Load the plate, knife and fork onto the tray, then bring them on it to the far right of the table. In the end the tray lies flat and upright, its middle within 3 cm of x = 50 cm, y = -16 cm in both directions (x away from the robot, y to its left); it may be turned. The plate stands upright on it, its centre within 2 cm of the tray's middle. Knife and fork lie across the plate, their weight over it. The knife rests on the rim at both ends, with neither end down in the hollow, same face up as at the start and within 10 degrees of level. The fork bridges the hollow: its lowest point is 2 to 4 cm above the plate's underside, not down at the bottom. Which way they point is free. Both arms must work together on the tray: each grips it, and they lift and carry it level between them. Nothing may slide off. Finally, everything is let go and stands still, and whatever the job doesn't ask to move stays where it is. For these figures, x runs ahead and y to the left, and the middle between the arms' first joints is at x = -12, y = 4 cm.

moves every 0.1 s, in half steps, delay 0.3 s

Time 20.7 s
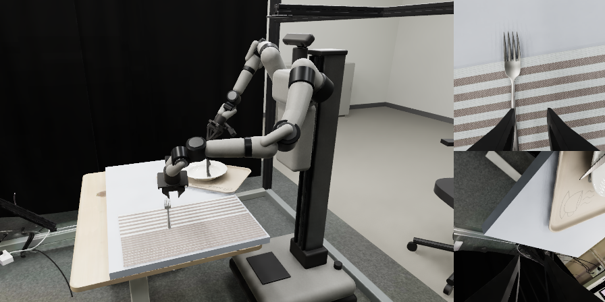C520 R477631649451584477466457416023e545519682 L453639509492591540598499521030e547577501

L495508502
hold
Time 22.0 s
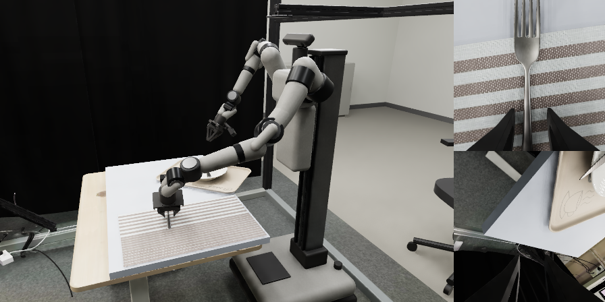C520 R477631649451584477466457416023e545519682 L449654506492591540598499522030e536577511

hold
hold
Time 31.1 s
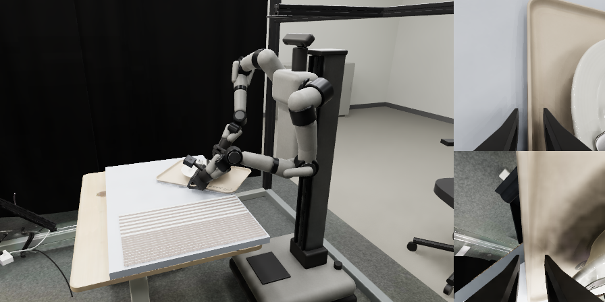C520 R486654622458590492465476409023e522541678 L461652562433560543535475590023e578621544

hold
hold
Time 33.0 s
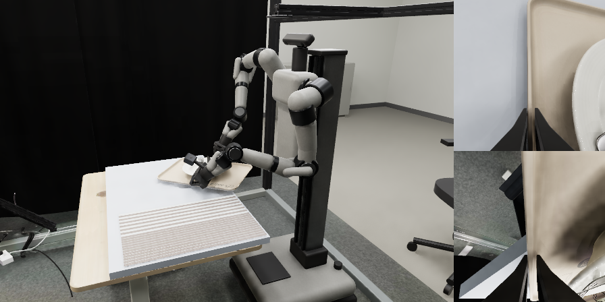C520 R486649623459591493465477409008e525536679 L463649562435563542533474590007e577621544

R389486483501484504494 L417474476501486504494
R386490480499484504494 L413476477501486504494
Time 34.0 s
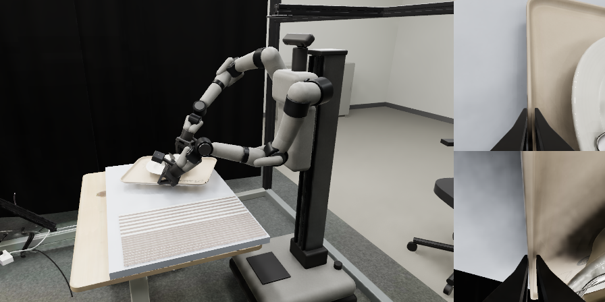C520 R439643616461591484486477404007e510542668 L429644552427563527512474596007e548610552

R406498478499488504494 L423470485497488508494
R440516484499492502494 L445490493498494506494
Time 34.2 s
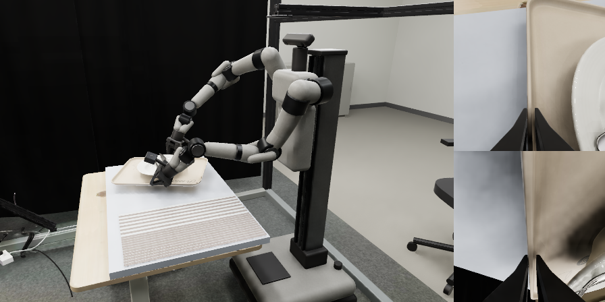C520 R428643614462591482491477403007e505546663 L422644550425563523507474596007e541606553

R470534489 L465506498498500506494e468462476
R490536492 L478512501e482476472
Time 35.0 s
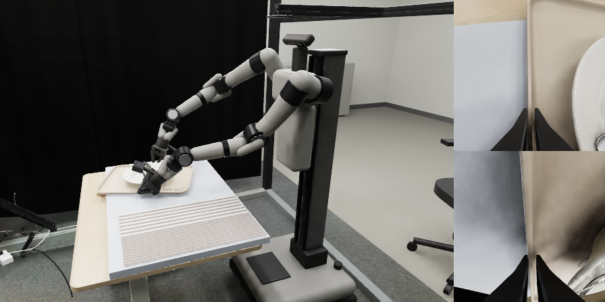C520 R412651611463591479498476403007e496559647 L411652546424562517501475597007e529593550

R498514499 L495506502
R500510500 L499506502e493488485
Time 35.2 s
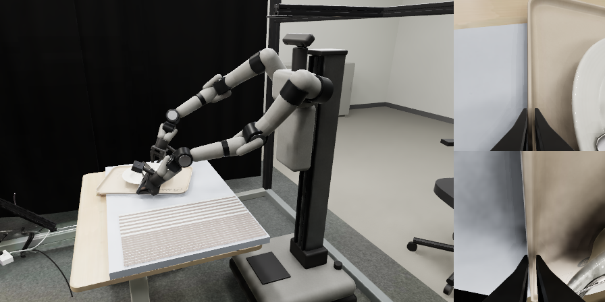C520 R412652611463590479498476403007e496560646 L410652546423561516501475597007e528592549

R503506499 Le497494486
hold
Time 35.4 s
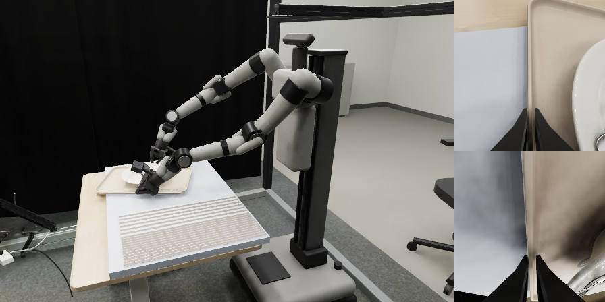C520 R411653611462590478498476403007e496561645 L409652546422560516501475597007e527590549

hold
hold
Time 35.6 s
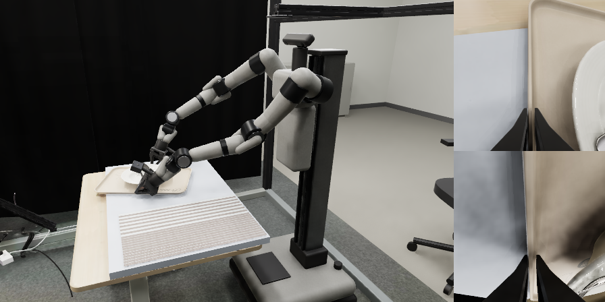C520 R411653611462590478498476403007e496561645 L409652546422560516501475597006e526589548

hold
hold
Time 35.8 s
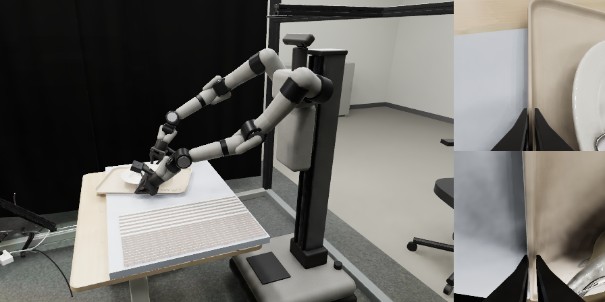C520 R411653611462590478498476403007e496561645 L409652546421560516501475597006e527589547

hold
R500500500500500500518 L499502502500500500518
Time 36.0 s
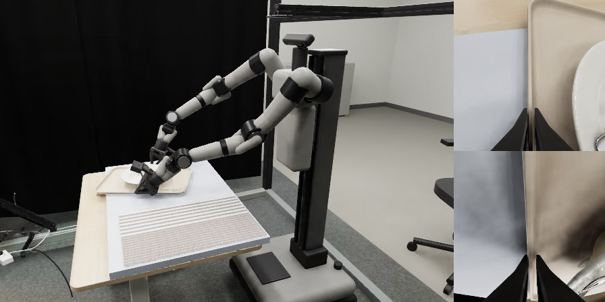C520 R411653611462590478498476403007e496561645 L409652546422560516501475597006e526589547

R500500500500500500518 L500502500500500500518
R500500500500500500515 L501502503500500500516
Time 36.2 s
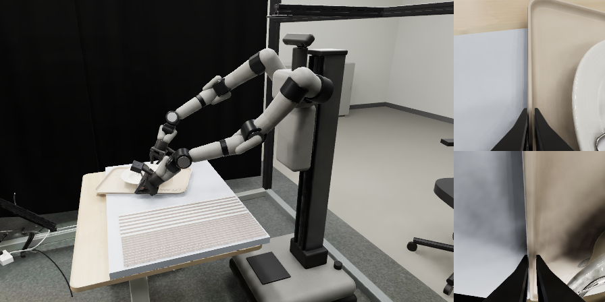C520 R411653611462590478498476403007e496561645 L409652546422560517501475597006e526589547

L497494497
L497496497
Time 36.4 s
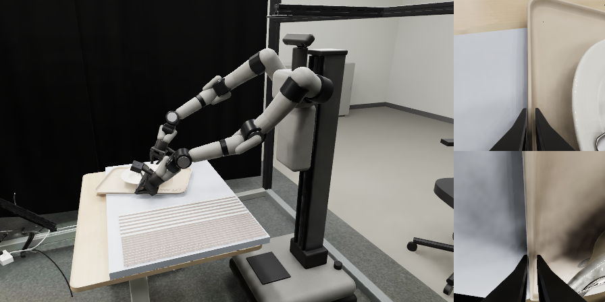C520 R411653611462590478498476403022e496561645 L409653547422561517502475597021e526589547

L498496499
L497496501
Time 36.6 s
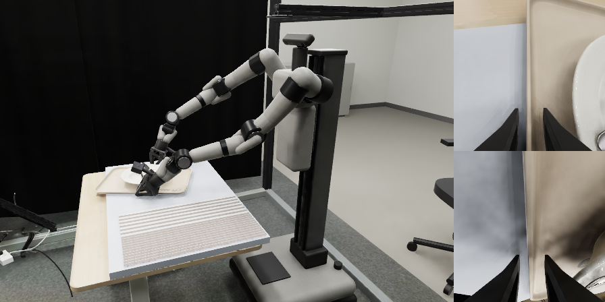C520 R411653611462590479498476403023e496561645 L409653546422560517501475597023e526589547

R500480506 L498476495
R500458511 L499458491
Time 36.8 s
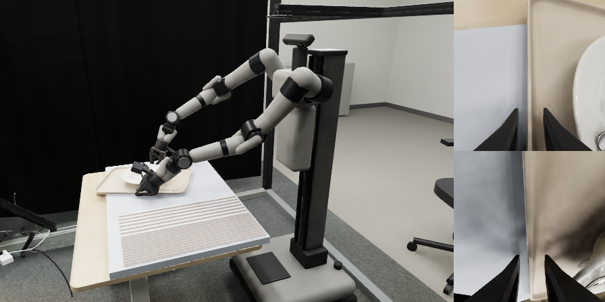C520 R411653611462590479498476403023e495561645 L409653546422560517501475597023e526589547

R518434526 L518434492
R527410536 L540432495
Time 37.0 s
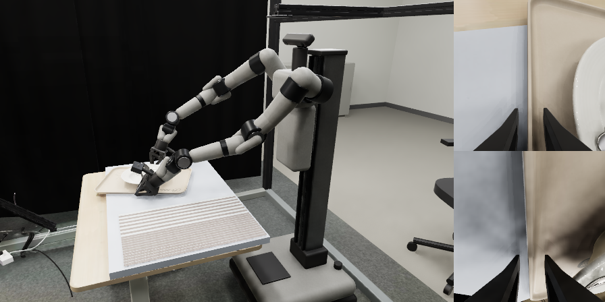C520 R411654611462590478498476403023e496561645 L409652546422560517501475597023e527590547

R534418542 L554452503
R532434546 L556470503
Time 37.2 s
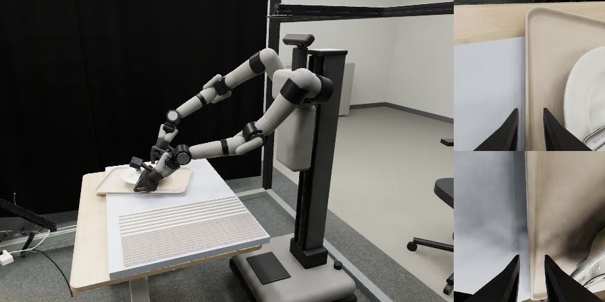C520 R413651612463590478498476403023e497558648 L409645546421559517502475597023e529593547

R525458530 L541484504
R517472519 L525488503
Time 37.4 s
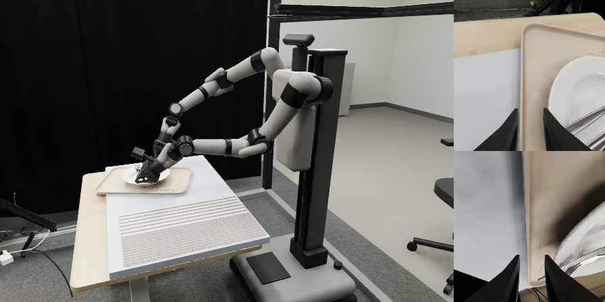C520 R418641615463590478499476403023e500550657 L414636546421559517502475597023e535600548

R505482510 L512496502
R501490503 L506502502
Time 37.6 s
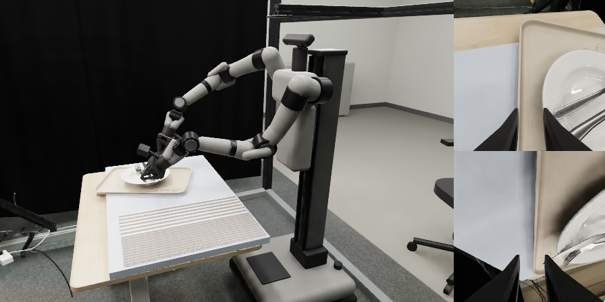C520 R420638617463590478499476403023e502546660 L417634546421559517502475597023e538603549

R497494503 L503504503
R497496503 L503504503
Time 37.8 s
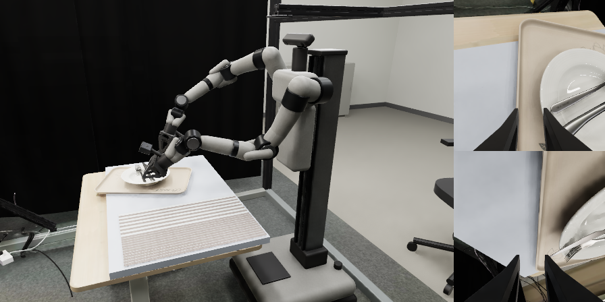C520 R422635619462590478499476403023e504544662 L419633546421560517501475597023e539604549

R497496503 L503504503
R497494501 L503502503
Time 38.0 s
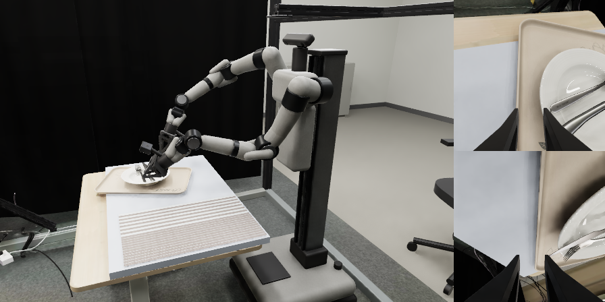C520 R422635619462590478499476403023e504544662 L419633546421560516501475597023e540604549

R497494501
R499496504
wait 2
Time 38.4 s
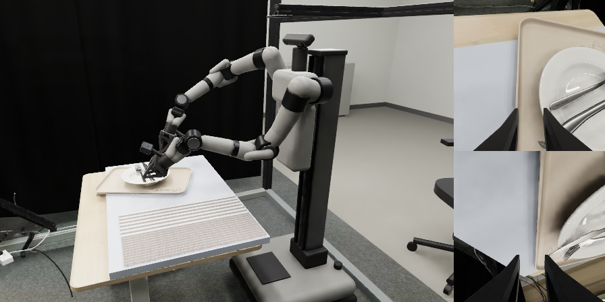C520 R422635619462590478498476403023e504544662 L419633546422560517501475597023e540604549

hold
hold
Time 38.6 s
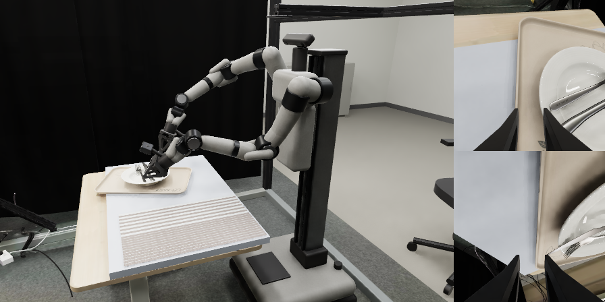C520 R422635619462590479498476403023e504543662 L420633546422560517501475597023e540604549

hold
hold
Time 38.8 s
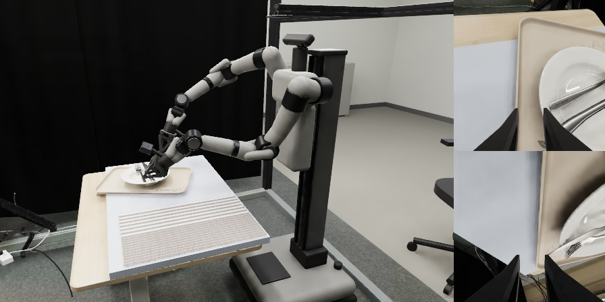C520 R422635619462590479498476403023e504543662 L420633546422560517501475597023e540604549

hold
hold
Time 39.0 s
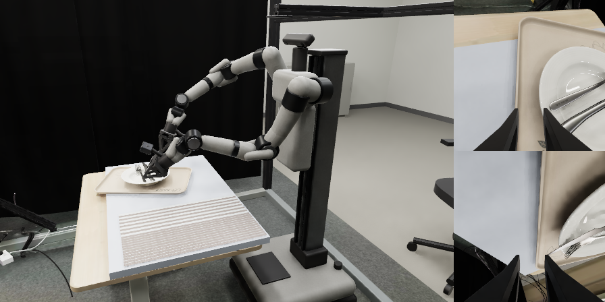C520 R422635619462590479498476403023e504543662 L420633546422560517501475597023e540604549

hold
hold
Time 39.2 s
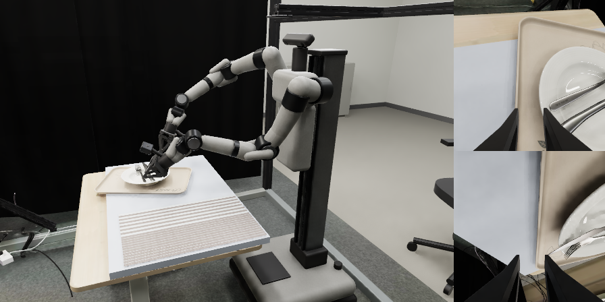C520 R422635619462590479498476403023e504543662 L420633546422560517501475597023e540604549

hold
hold
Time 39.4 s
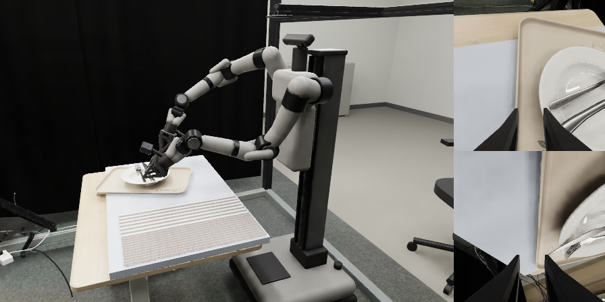C520 R422635619462590479498476403023e504543662 L420633546422560517501475597023e540604549

hold
hold
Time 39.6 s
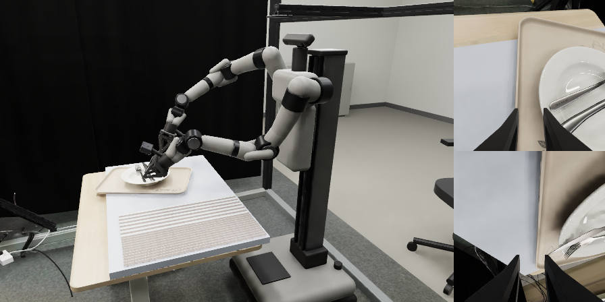C520 R422635619462590479498476403023e504543662 L420633546422560517501475597023e540604549

done
